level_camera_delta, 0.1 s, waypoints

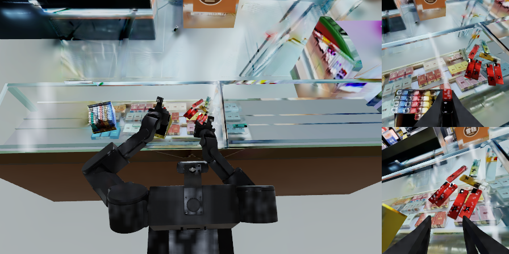R 64 1098 647, -22 39 89, 93 36 8, 41. L -124 1018 675, 28 55 79, 95 -1 -33, 9. Camera 1181, 1 87 49, 100 -1 0

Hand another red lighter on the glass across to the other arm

R488495502491512496502 L496543500498499502491
